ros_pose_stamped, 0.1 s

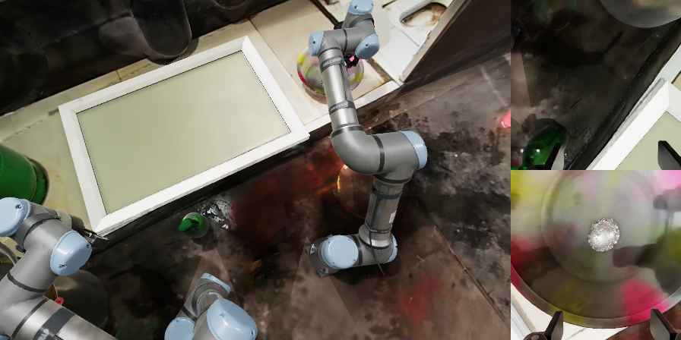R 655 -671 290, 0 0 -100, -49 -87 0, 79. L 378 388 418, 0 0 -100, 78 63 0, 83. Camera 73 1 1263, 31 -15 -94, -44 -90 0
right_pose: {position: {x: 0.6545, y: -0.6713, z: 0.2905}, orientation: {x: 0.967, y: -0.254, z: 0.000, w: 0.001}}
right_gripper: {position: 0.0790}
left_pose: {position: {x: 0.3776, y: 0.3885, z: 0.4178}, orientation: {x: 0.432, y: 0.902, z: -0.001, w: 0.000}}
left_gripper: {position: 0.0834}

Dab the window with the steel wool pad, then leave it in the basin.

finished: true
